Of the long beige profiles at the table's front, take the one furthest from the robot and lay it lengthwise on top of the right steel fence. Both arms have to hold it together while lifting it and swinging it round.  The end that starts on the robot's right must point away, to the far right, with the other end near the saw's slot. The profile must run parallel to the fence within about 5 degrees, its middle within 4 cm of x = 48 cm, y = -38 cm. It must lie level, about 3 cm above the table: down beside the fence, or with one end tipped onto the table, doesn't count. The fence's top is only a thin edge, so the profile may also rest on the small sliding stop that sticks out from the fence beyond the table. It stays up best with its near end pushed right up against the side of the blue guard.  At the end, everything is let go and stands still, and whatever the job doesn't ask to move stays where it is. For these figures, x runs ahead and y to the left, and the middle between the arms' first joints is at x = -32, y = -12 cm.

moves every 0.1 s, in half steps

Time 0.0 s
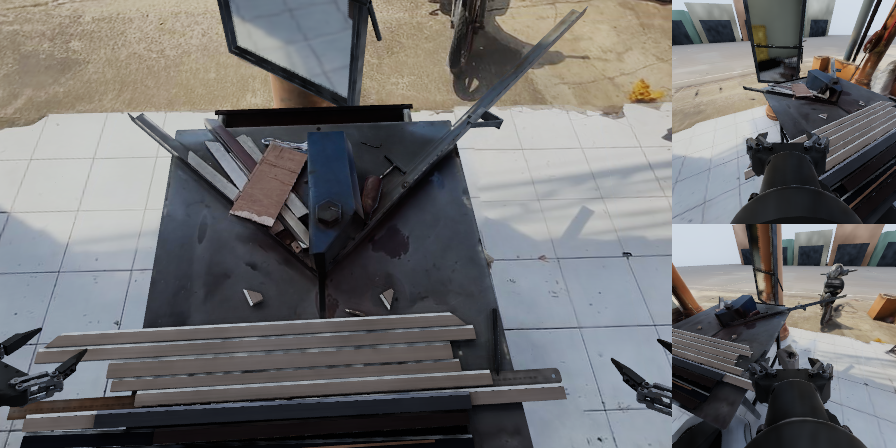C560 R618677294473556578594498534090e608647154 L387677299528560575593502463090e394643156

L499500502501502502500e493496504
L492504510500510506500e475486517
L483510521497522513500e452472537
L475518531494530518500e432460557
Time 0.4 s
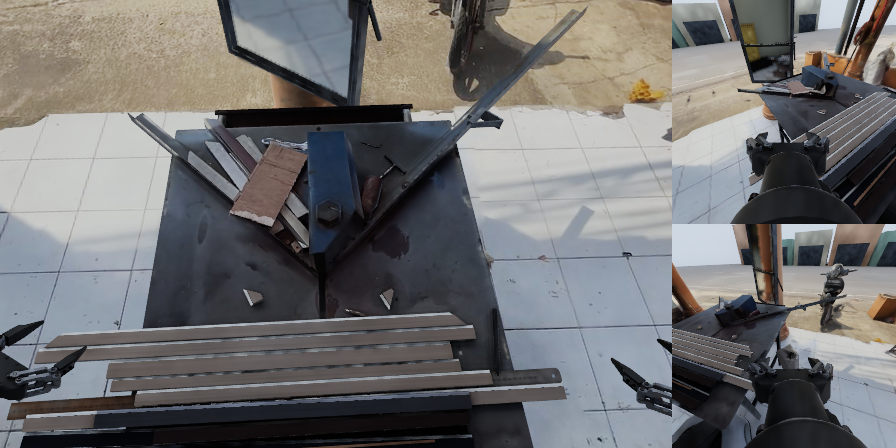C560 R618677294473556578594498534090e608647154 L386678302533562571588508453090e388640161

L472526536492538523500e423454576
L475538538488546526500e420450596
L475550540486552526500e420450612
L476562535482556525500e428454627
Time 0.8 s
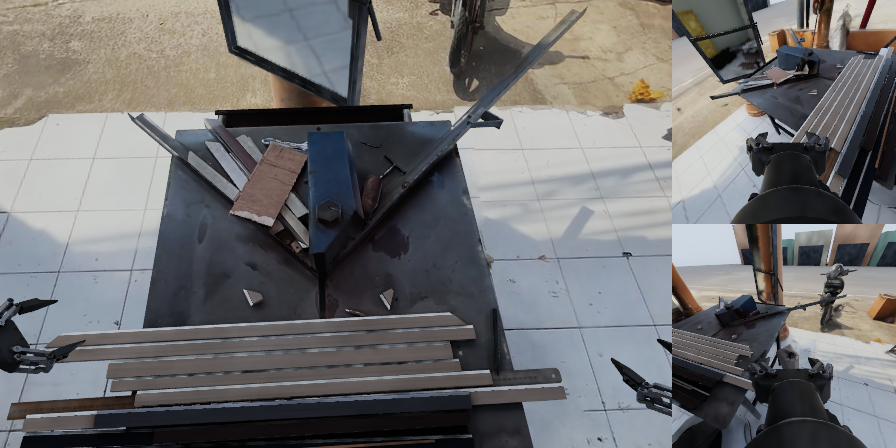C560 R618677294473556578594498534090e608647154 L384685309542573555567517427090e374631177

L477570529476556527500e439460636
L477574523476556527500e454470638
L477572516475554523500e467480633
L476566510475546521500e479490623
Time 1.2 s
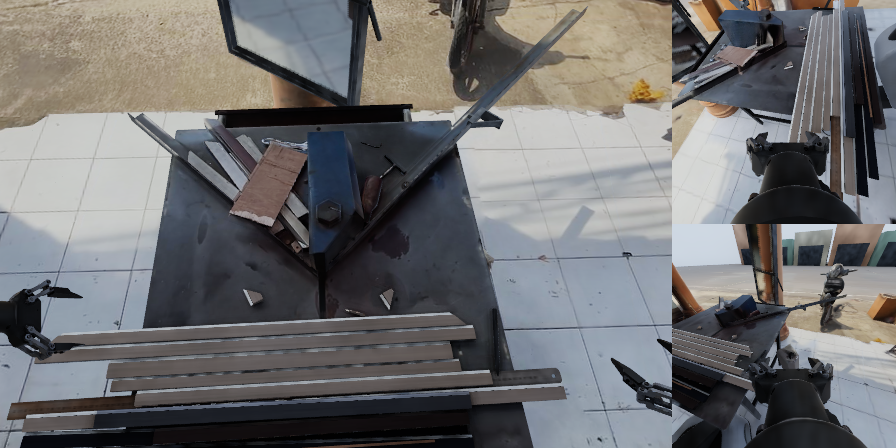C560 R618677294473556578594498534090e608647154 L380702313542589519523509403090e364625207

L477556508478538518500e490496602
L481542505485530512500e495500576
L486526504489518507500e500500546
L492510500495504503500e501500518
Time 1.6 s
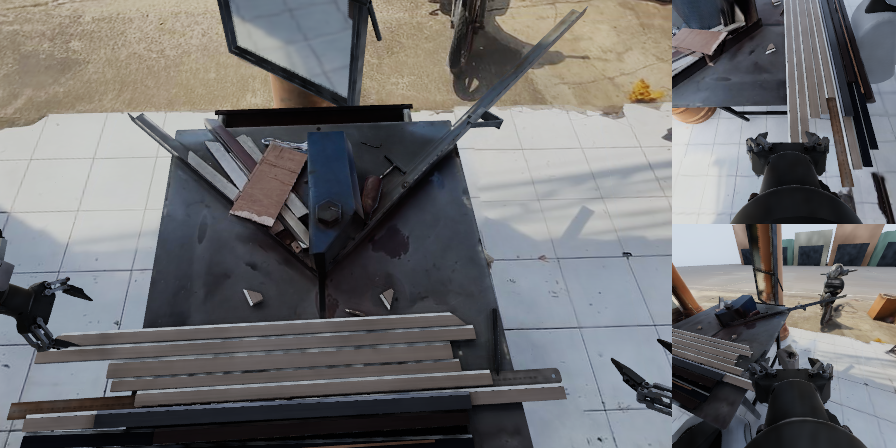C560 R618677294473556578594498534090e608647154 L378709313537593502504501400090e362624222

L496502499
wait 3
R499500502e502500501
R494498510500496500500e511496510
R485494523500492500500e524494519
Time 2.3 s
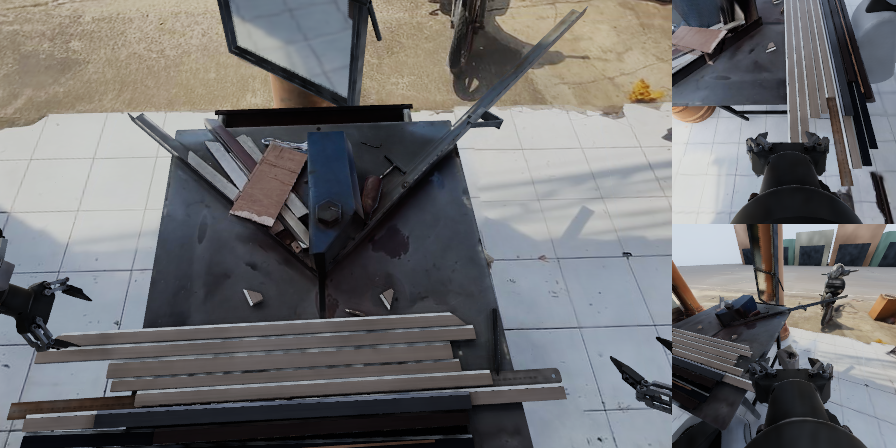C560 R618677295473556578594498534090e608647154 L377709313537593502505500400090e362624222

R476492535500490500500e537490530
R471490547502488499500e545486538
R463490555502484499500e553482550
R452490560499482498500e559478561
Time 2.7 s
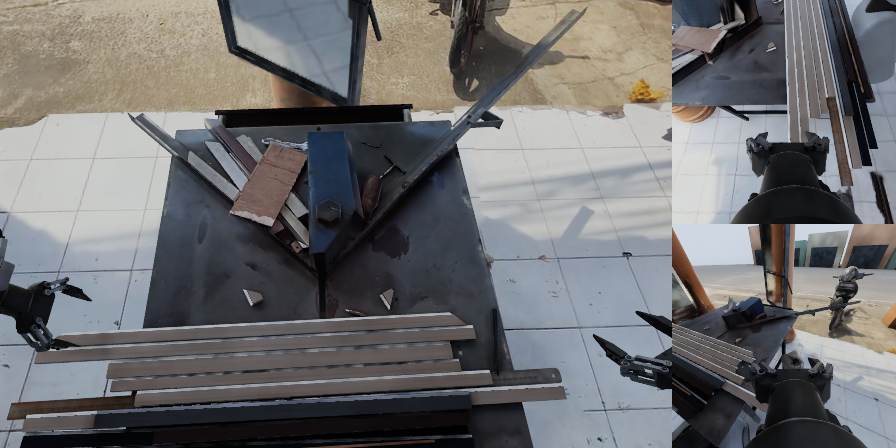C560 R610675305465556575590497544090e619644164 L377709313537593502505500400090e362624222

R441488567499480498500e565474574
R432488572499476498500e566470584
R422490574499474498500e565466597
R410490575498474499500e560462608
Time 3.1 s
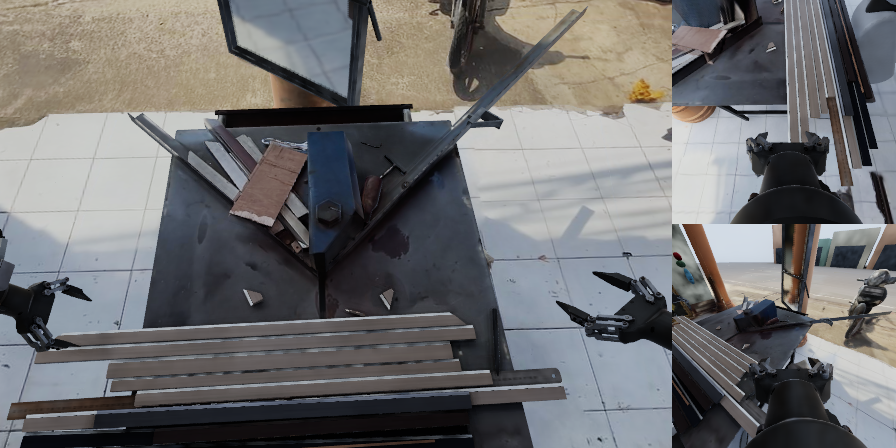C560 R595672321453557568581496559090e632637182 L377709313537593502505500400090e362624222

R399494572497472497500e554458618
R388496571497472495500e546456628
R379500565495472495500e534452638
R368504557495470495500e523450643
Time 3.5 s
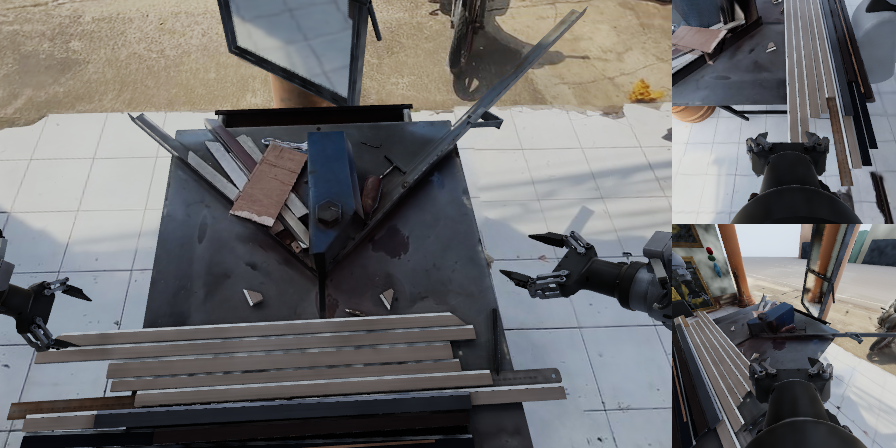C560 R571671335442560556567496574090e640628209 L377709313537593502505500400090e362624222

R362512549494470493500e508448649
R355516540494470493500e494450650
R351520531494470491500e478444653
R350526521493472489500e463446650
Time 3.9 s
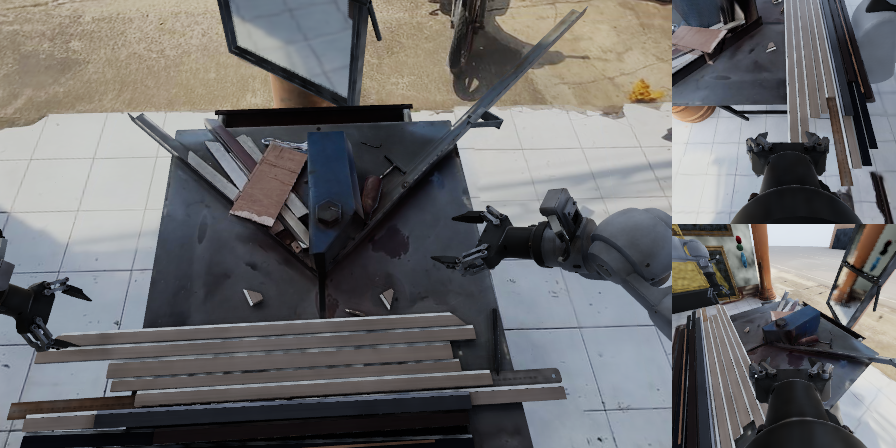C560 R541674343435565540550496587090e638617239 L377709313537593502505500400090e362624222

R349530507493472487500e448448646
R348536495493472487500e433452640
R353540485493472487500e421454631
R359544475494474487500e410458621
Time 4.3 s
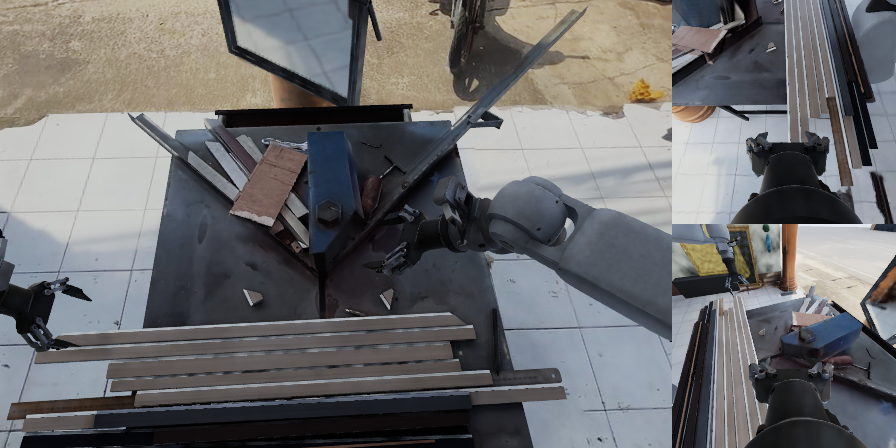C560 R513680342435571525533497594090e627608265 L377709313537593502505500400090e362624222

R366548469496476485500e402462608
R371550459496476485500e395466598
R382552452496478486500e392470586
R394552449496480486500e393476572
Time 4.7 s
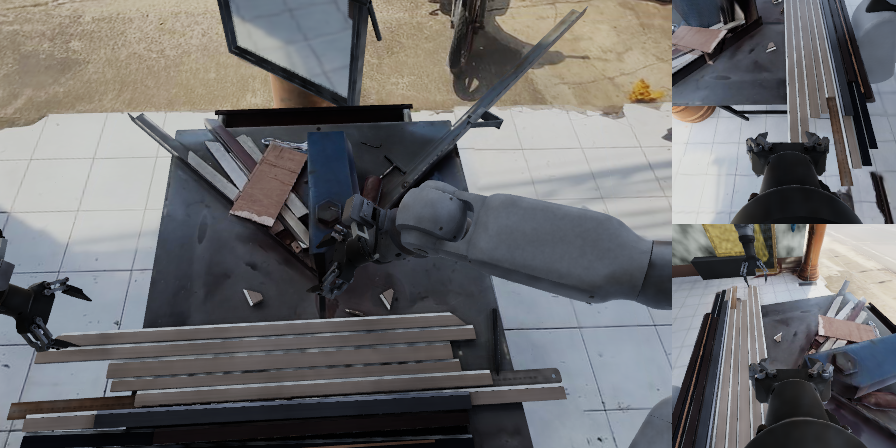C560 R486690334439578512517498599090e606601285 L377709313537593502505500400090e362624222

R403552447498480486500e392480562
R413548446498482486500e397482550
R426548447499484488500e403486540
R435542451499486490500e413490529
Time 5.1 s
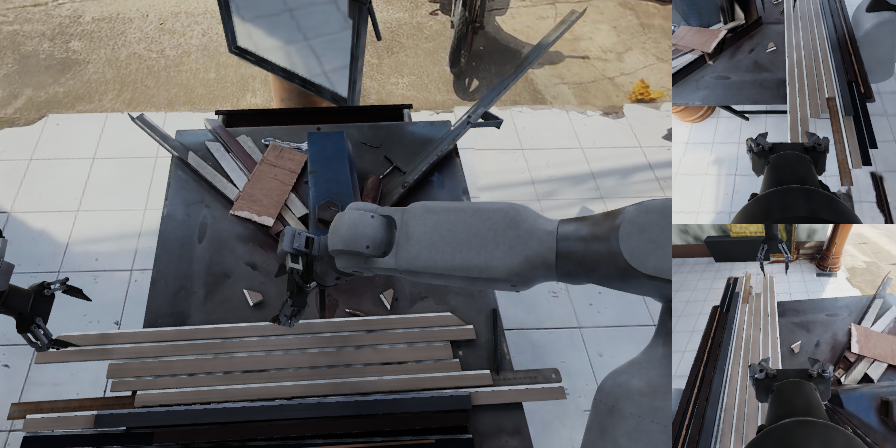C560 R467700322445584503503498600090e584597296 L377709313537593502505500400090e362624222

R449538456499488490500e423492522
R459532463502490491500e434494515
R470528471502492493500e447496510
R478520479501494496500e460498506
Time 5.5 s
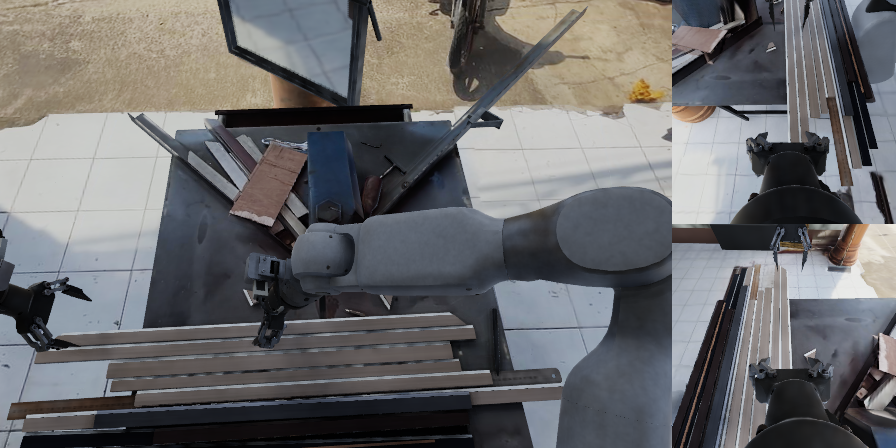C560 R457707313451587499495498600090e570596300 L377709313537593502505500400090e362624222

R487510489e476498504
R495504497e490500501
hold
hold
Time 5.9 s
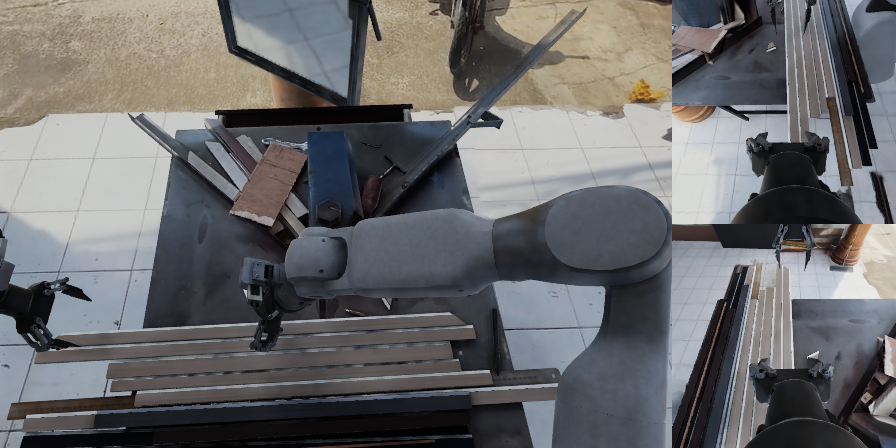C560 R456708312451587499494498600090e568596300 L377709313537593502505500400090e362624222

hold
hold
R500504500499500496460 L501508498500502500460
R500510500501500496460 L501516498500502500460
R501512502501500496460 L501522496500500500460
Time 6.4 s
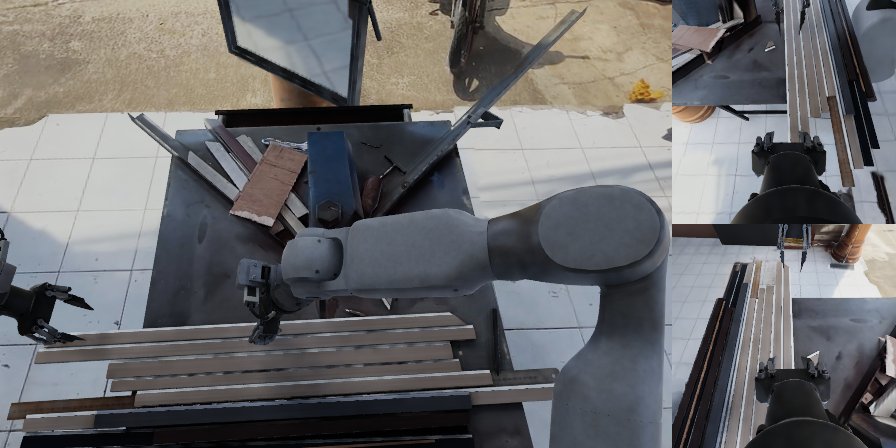C560 R456709312453588499494497600055e566596300 L377711313536593502505501400055e362624222

R502512501498500494479e477488498 L500522494500500500478
R502514499498500494491e475486498 L500520494500502500490
R501510504 L501518498
R501508502 L502514499
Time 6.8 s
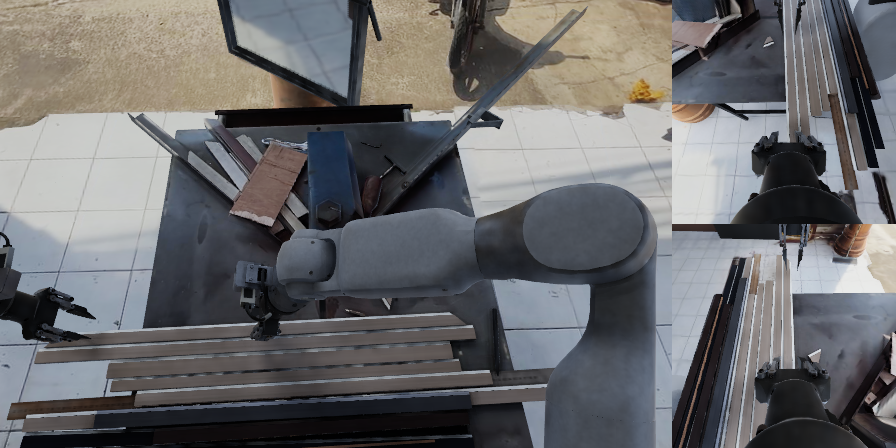C560 R456711312456590499494498600041e563594300 L377714312536593502504501400040e362624222

R501506502501500498500 L502512499
R500508500 L502512499
R500508500499500496500 L500512500
R502506499e485492498 L501508502
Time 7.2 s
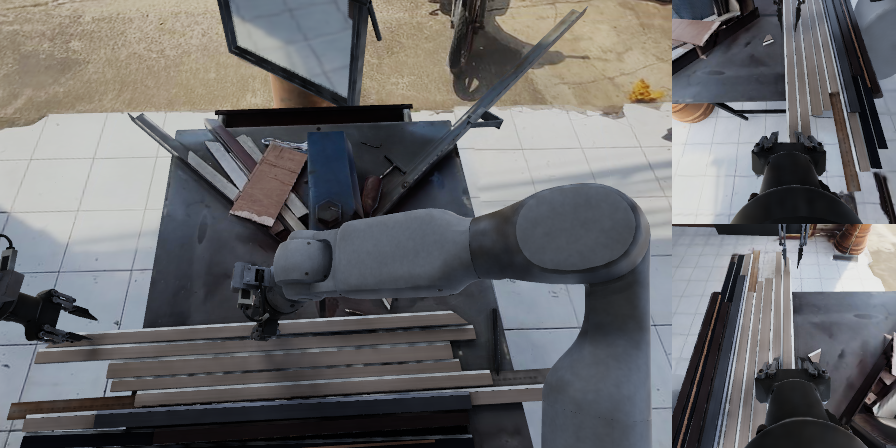C560 R456713312457590499494498600041e561594301 L377716313536593502504501400040e362624222

R500508500e489494499 L502508499
R502508501 L502510499
R500508500 L502510499
R500506500 L502506499
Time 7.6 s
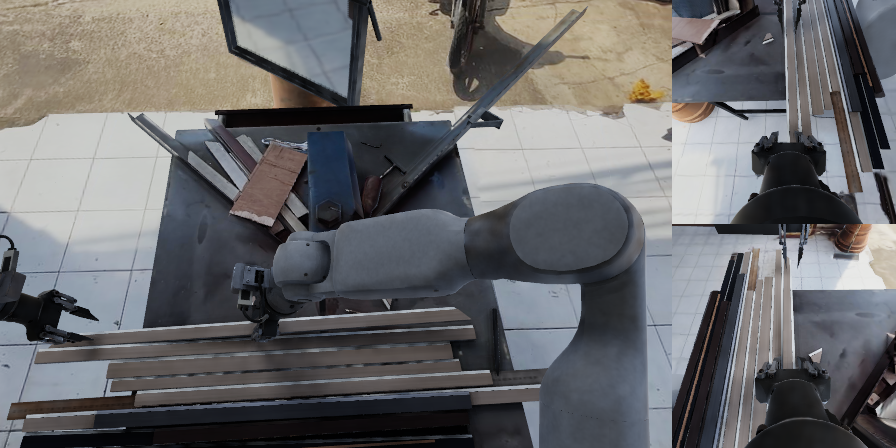C560 R456714312458591499494498600041e560594300 L377717313536593502504501400040e363624223

L502504499
L502504499
L502504499
L502504499
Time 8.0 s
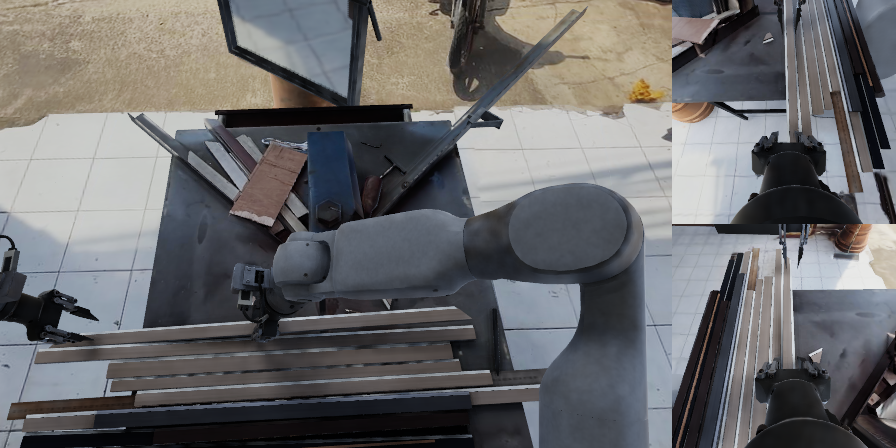C560 R456714312458591499494498600041e560594301 L377718313536593502504501400040e363624223

hold
hold
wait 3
R501500498 L500496500
R500500494 L500492500
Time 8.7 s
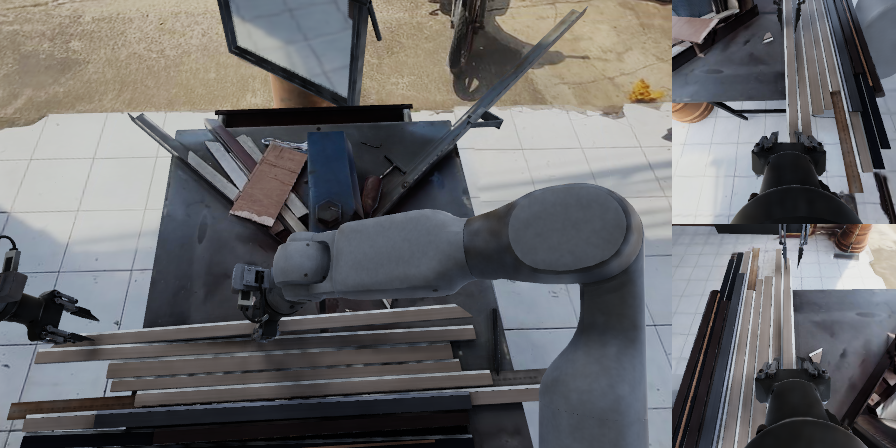C560 R456714312458591499494498600041e560594301 L377718313536593502504501400040e363625223

R500500494500500500460 L500494500
R499498496500500500460 L501494502
R499498498500502500471
R499498498500502500472
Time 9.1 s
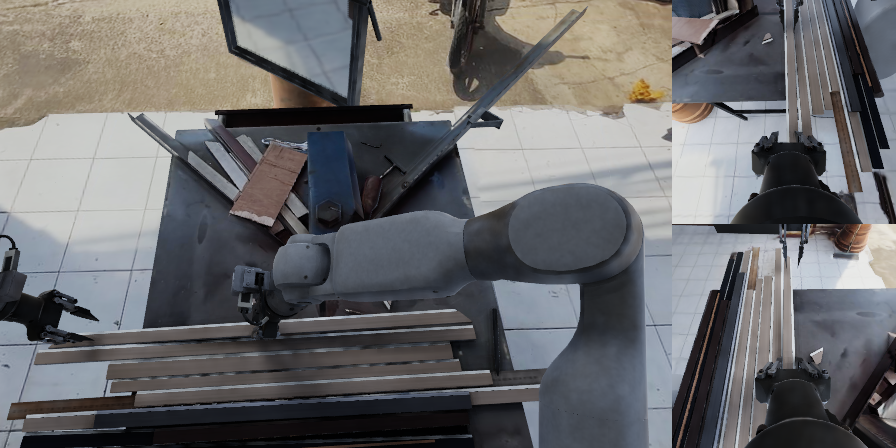C560 R456714312458591499494498600028e560594301 L377717312536593502504500400040e363625223

R499498498500500500472
R499498498500500500472
L504482501
L506468500501500498500
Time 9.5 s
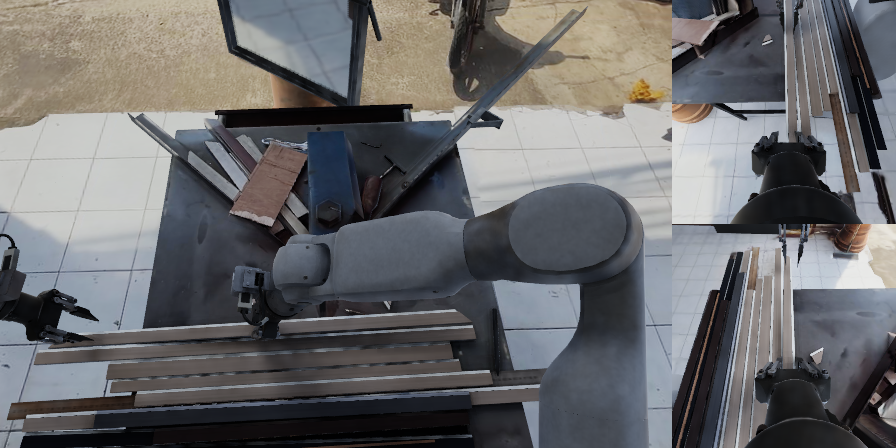C560 R456714312458591499494498600028e560594301 L378715312537593501504500400040e362624222

R500498506 L530476503502500491500
R500498515 L550492503501498487500
R498500523 L562500500501500487500
R497504521501500502490 L560502499501502487500
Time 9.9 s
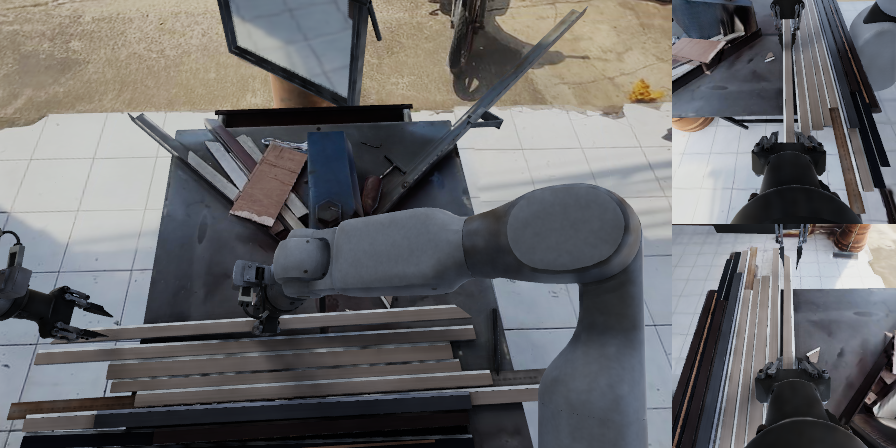C560 R456714314458591499494498600028e560595301 L388713313545589503504501400040e362624222

R498504515 L543502497499500490500
R500504506 L534504497498500492500
R499502504501500502490 L533502500500500494500
R501504502 L531502500500500494500
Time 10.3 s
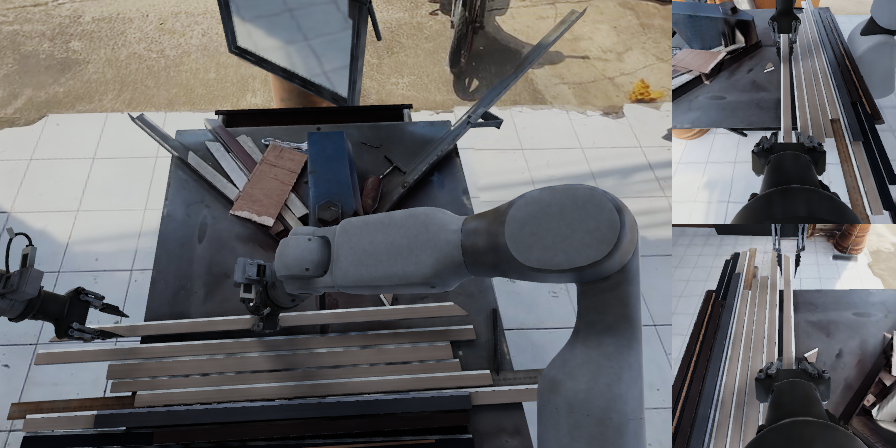C560 R456715316457590499494498600028e560596301 L395713313550587503504501400040e362624222

R501504502501500502490 L525502500
Re513512503 L518502499499500496500
Re511510503 L512500499
R500500500499502502490 L508502500
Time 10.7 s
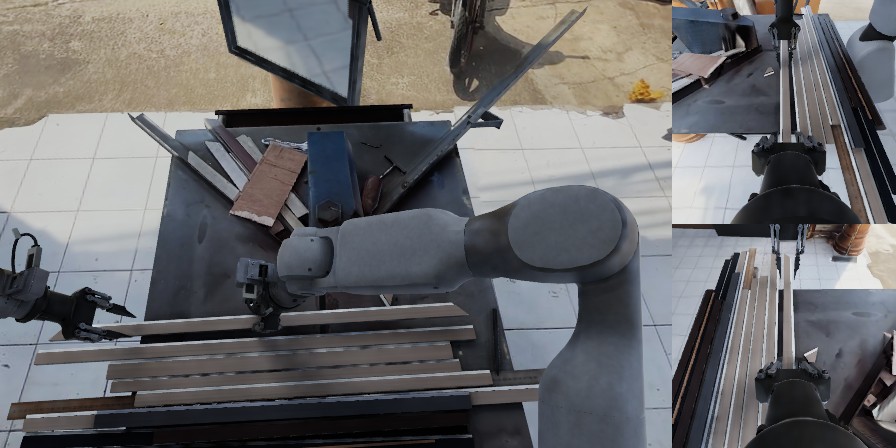C560 R456716316456590499494498600028e561597302 L398713313551586503505500400040e362624222

L510502499501500498500
L512502499
R498500499 L512502497499500498500
L510502499499500496500
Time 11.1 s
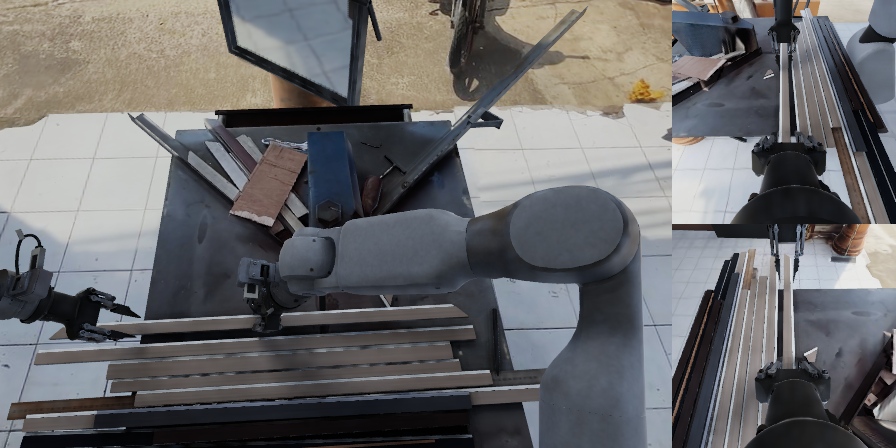C560 R456716316455589499494498600028e561598302 L401713313553585503505501400040e362624222

L510502499
L504502501
hold
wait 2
L501506504501502496500
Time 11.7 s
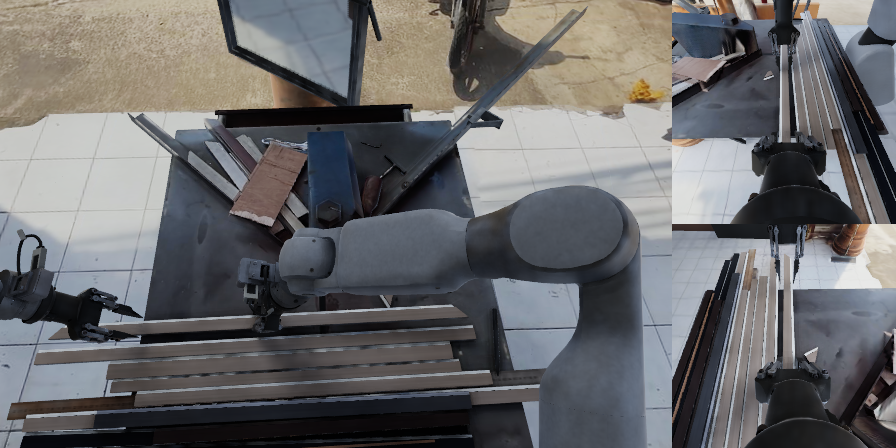C560 R456716316455589499494498600028e561598302 L402713313554584503504501400040e363624222

L502512508500504492500
L497520505
L494520502
L496518499
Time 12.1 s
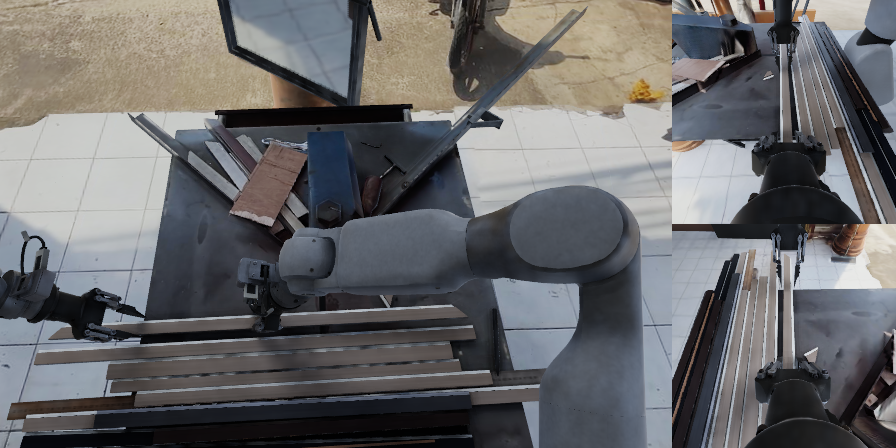C560 R456716316455589499494498600028e562598302 L402716314557582502503500400040e363625225

L498514501
L498508501
L498504501
L498502501502500499462
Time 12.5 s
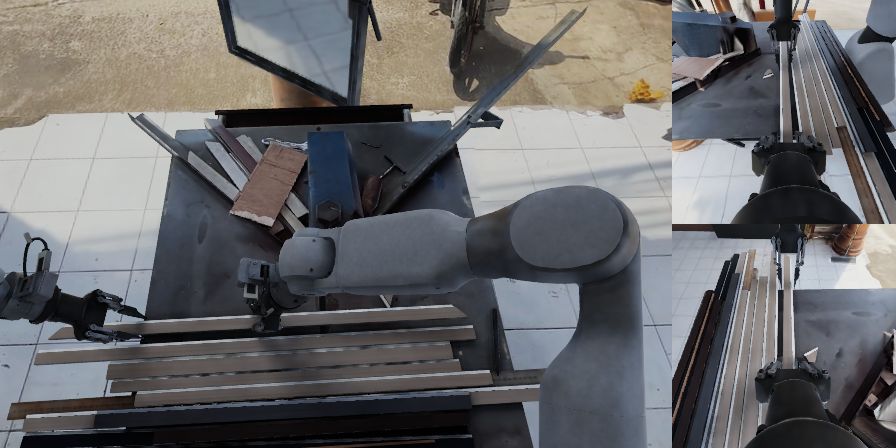C560 R456716316455589499494498600028e562598302 L402717314557582502503500400034e363625226

L498502501502500499462
L498500499500500500473
L498500499500500500473
L498500499500500500473
R500494500501500502490 L498490499
R500486500 L498482499499500502490
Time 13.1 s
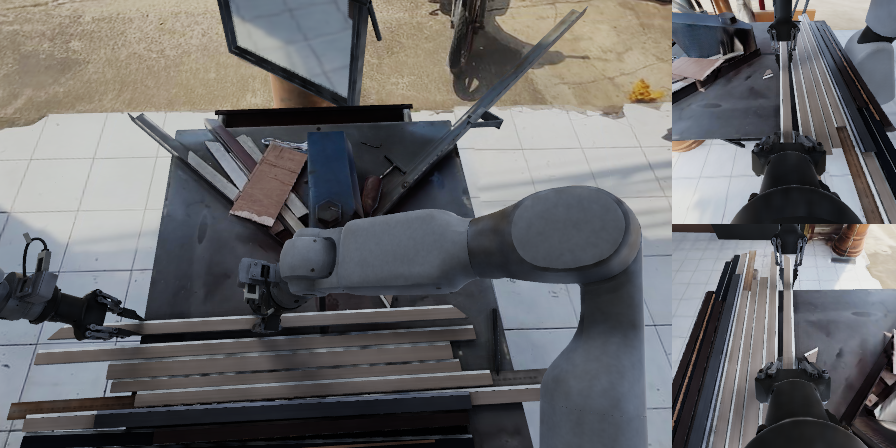C560 R456715315454589499495498600028e562598302 L402717314557582502503500400029e363625225

R501480502501500504490 L498474501501500504490
R501478504 L499470502501500504490
R501478502501498504490 L498470501501500504490
R501476502 L498470501
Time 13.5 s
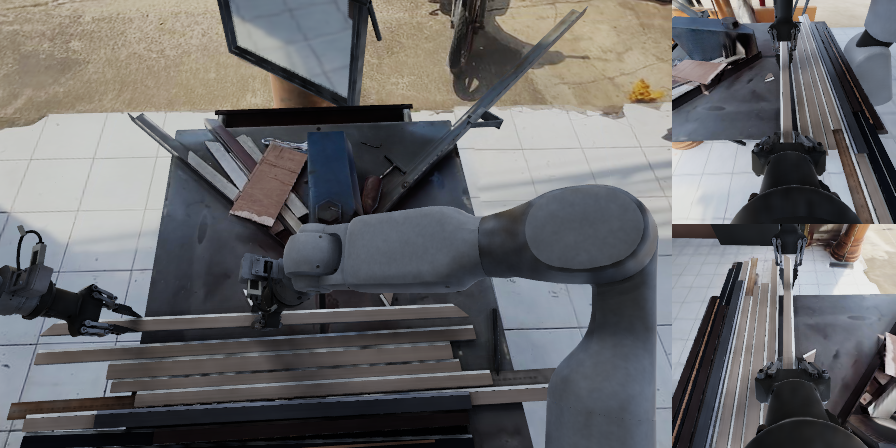C560 R456711316452588499494498600028e564596301 L402711314555584502503500400029e363625224

R501486502 L498482501
R500494500 L498494501
hold
hold
R530494504501496496504 L528492497501498502504
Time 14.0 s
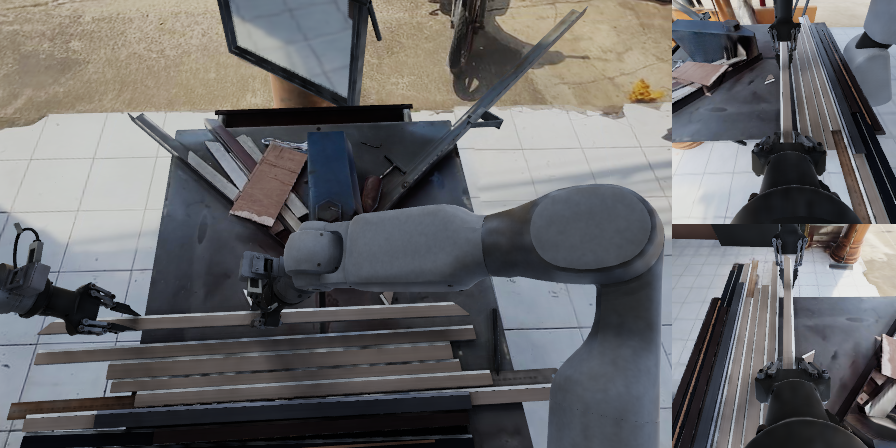C560 R457710316452588499494498600028e565594300 L403710314554584502504500400029e363624223

R559488511499492490500 L557486495501494502500
R575484517501492487500 L572482500501492502500
R554490515501496489500 L551484499
R554492515503494489500 L552484501502496499500
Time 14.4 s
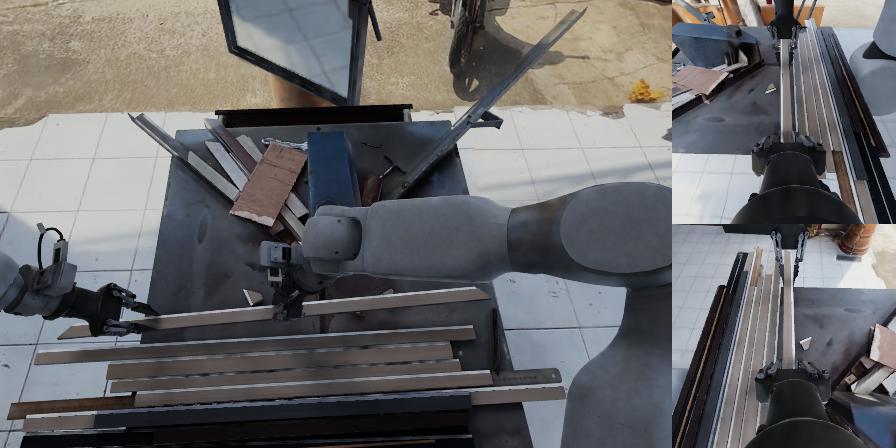C560 R468707318458591497488498599029e570589297 L414707313553585505509500400029e362624220

R563490519503492487500 L562482500502492499500
R575486524503492487500 L575480501502492499500
R550492516502494491500e502468483 L550484501
R550498518501494489500e496472485 L550490503502496499500
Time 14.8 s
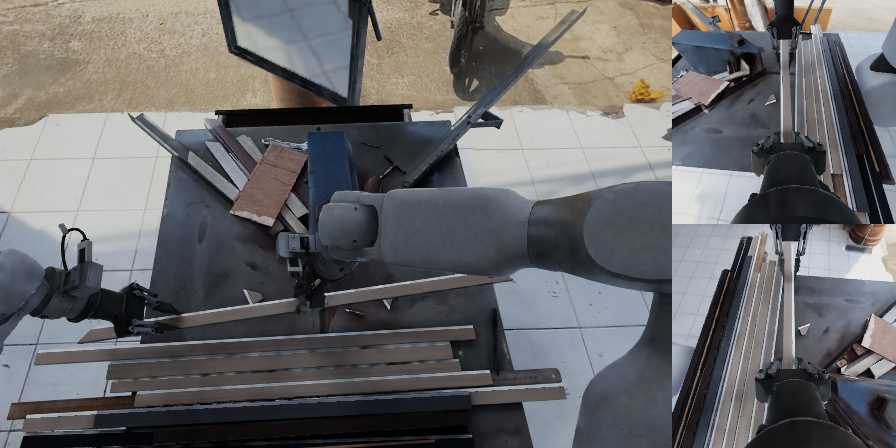C560 R478704321464593496483498599029e571583294 L424705313553585507514500401029e362624220

R564500524502492485500 L563494504502492499500
R576500530504492484500 L576494505502492499500
R574502530505492486500 L576494507502492499500
R575502532504492484500 L575496509500492500500
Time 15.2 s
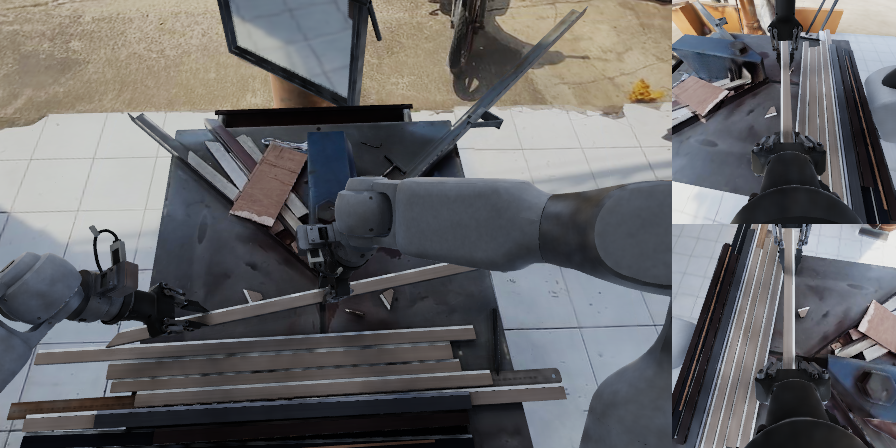C560 R493704326475597496476498597029e572579291 L439704315552585512522500402029e363625223

R570502531502492485500 L572496508500494500500
R569502534504492484500 L571498512502494499500
R570502537506492484500e510500497 L571498512502492499500
R565502535505490486500e515506500 L569498511499492498500
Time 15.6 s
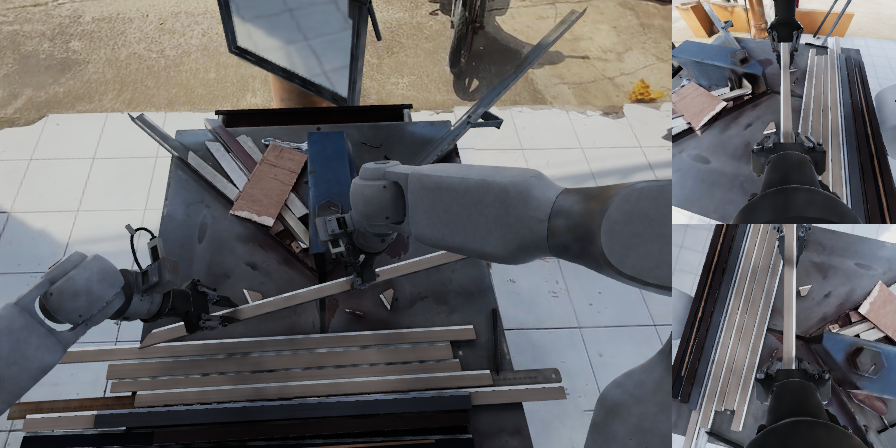C560 R506704332485599497469498595029e573577290 L453704318551584515528500404029e363625231

R563502535503492487500 L568498513500492500500
R565502541505492486500 L571498517500492500500
R562502539505492486500 L566498516502492499500e511488557
R558502540507490486500e509510504 L565498518502492499500e516474562
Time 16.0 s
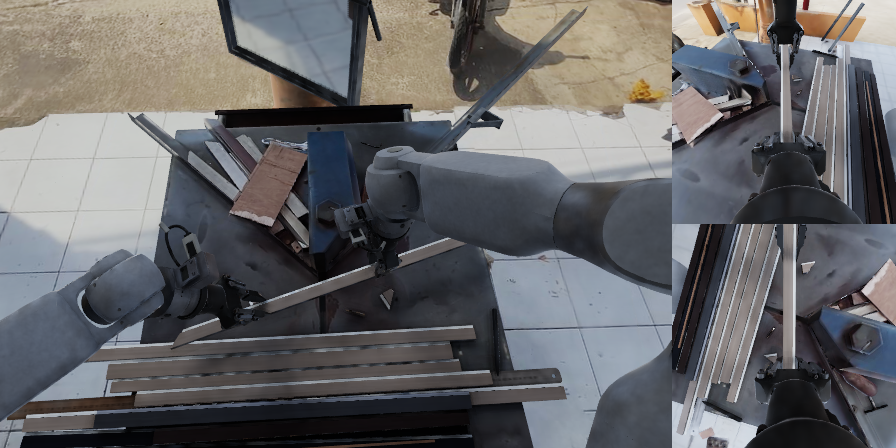C560 R517704339493600499463499593029e573577289 L465704321551584519534500406029e365625240

R559502544506490484500e512516507 L566498522500492500500
R554502542505492488500 L559498522501494502500
R551502544505492488500 L556498525502494501500
R556500547507492486500 L563498527502492499500
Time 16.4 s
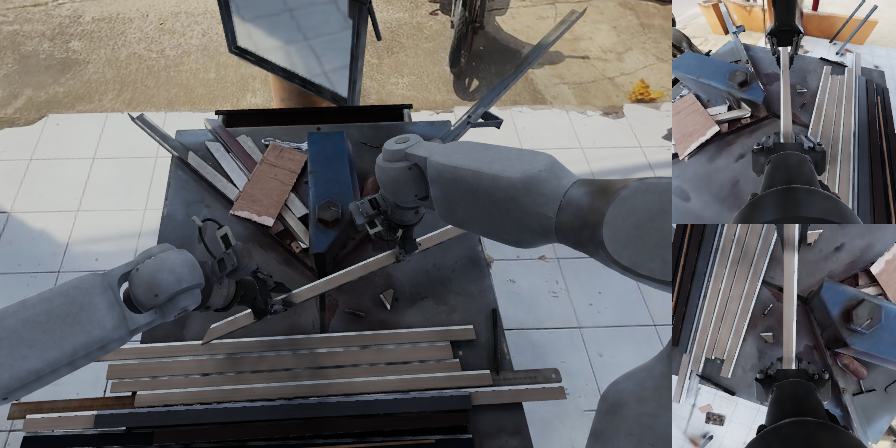C560 R528704347503600503456499590029e575579290 L477704325549584522540501408029e369618254

R552502546507492486500e506516509 L558500524500492500500e537470569
R550502549507490488500e511522511 L557498528500492500500e541466570
R549502553508490490500 L557498535500492500500
R549500551507492488500 L556498533500492500500
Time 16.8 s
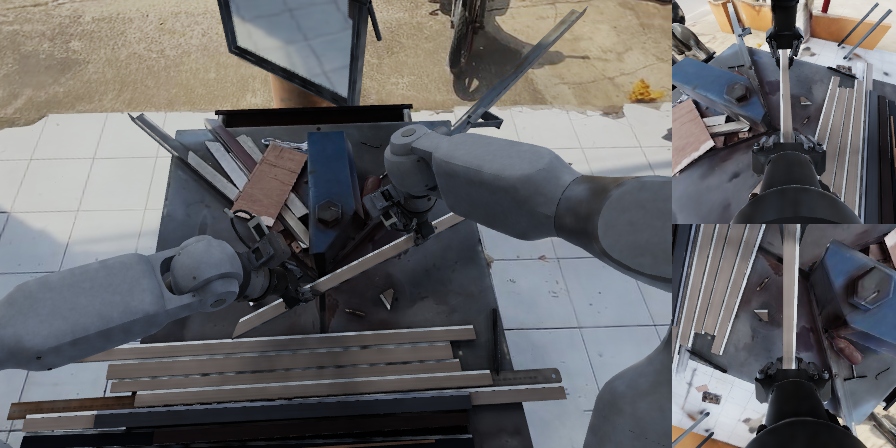C560 R539704357511599508450499586029e575582292 L489704331547584525547500412029e378613268

R549502553507492488500 L557500535500492500500
R548502558507490486500e502524514 L557500537502492499500e560462563
R546502556507492488500e506528513 L553500538502492499500e563450558
R540502558508492490500 L546500542501492502500
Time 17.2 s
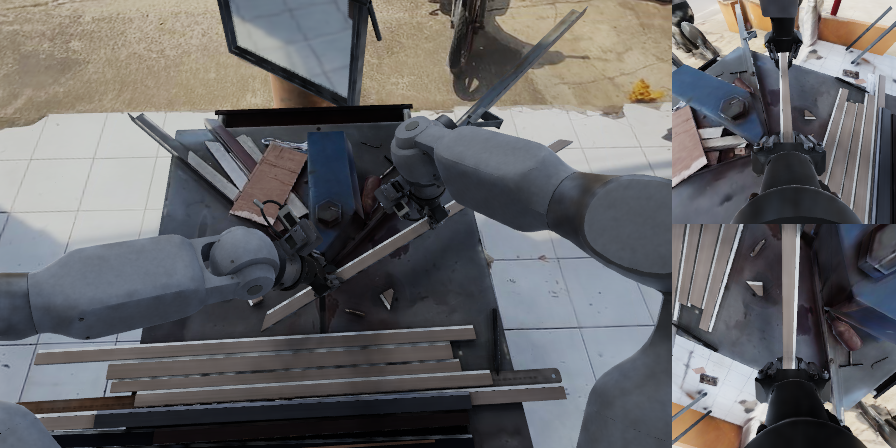C560 R549705368520597514443500582029e575586294 L502705339546584528553500415029e390606281

R543500563510490489500 L551498544500490500500
R541500562511492487500 L551498544502490499500e566468545
R541502562509492487500 L549500545502490499500e571460543
R538502566510490489500e502536516 L544500550501490502500
